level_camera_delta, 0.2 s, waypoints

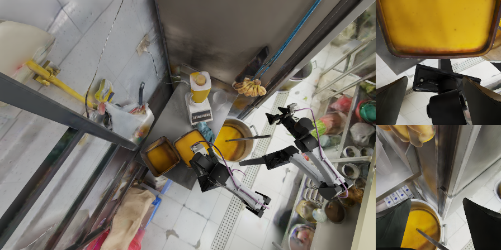R 501 943 341, -40 25 88, 91 0 41, 83. L 85 986 38, -22 91 34, 84 0 54, 86. Camera 1156, -1 96 26, 100 1 0

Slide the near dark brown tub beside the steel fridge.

R500500500500500500501 L502510503504499502501
